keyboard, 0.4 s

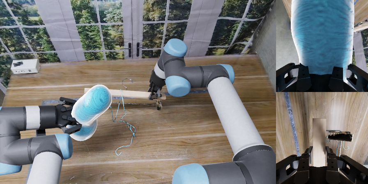R 58 896 591, -26 97 -1, 8 1 -100, 27. L -179 756 410, 87 41 29, -28 -9 96, 40. Camera 1131, 0 83 56, 100 0 0

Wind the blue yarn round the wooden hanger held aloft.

R> a3 f18 s8 x27 L> d4 r22 w10 x40
